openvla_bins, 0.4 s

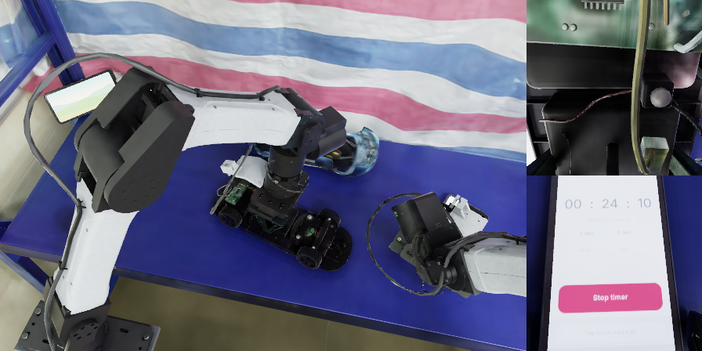R 317 139 751, 39 7 92, 78 51 -37, 98. L 22 73 767, -9 64 77, 46 -65 60, 62. Camera 698, 1 -59 -81

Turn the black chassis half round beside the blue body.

128 128 128 128 128 128 254 129 136 121 128 131 133 53
